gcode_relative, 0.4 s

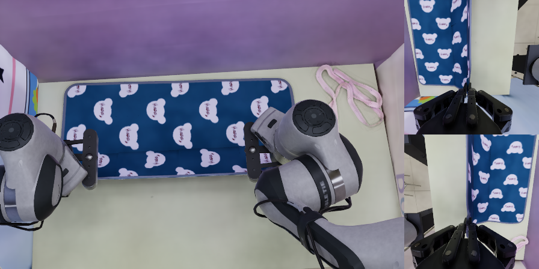R 394 -161 192, -3 1 -100, 100 -1 -3, 8. L 404 325 192, -3 0 -100, -100 2 3, 9. Camera 201 30 1223, 26 -2 -96, -6 -100 0

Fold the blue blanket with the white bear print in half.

T1 G91 G1 X103.6 Y-1.3 Z28.8 A-0.2 B-9.7 C0.0 S0.0
T2 G91 G1 X103.5 Y-1.8 Z28.3 A-0.2 B-9.3 C0.0 S0.1
